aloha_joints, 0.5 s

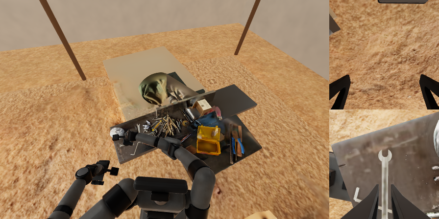R joints -46 -26 -68 -65 -7 59 -55, 369 300 75, -7 35 -94, 98 20 0, 16. L joints -93 132 -110 -133 -20 -3 -64, 125 370 140, 1 0 -100, -100 0 -1, 89. Camera -117 -14 1102, 64 3 -77, 6 -100 1
[-1.629, 2.295, -1.925, -2.330, -0.351, -0.054, -1.122, 0.99, -0.803, -0.459, -1.190, -1.139, -0.123, 1.029, -0.968, 0.18]

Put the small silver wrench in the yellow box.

[-1.629, 2.295, -1.925, -2.330, -0.351, -0.054, -1.122, 0.99, -0.860, -0.165, -1.153, -1.398, -0.066, 1.035, -0.982, 0.00]
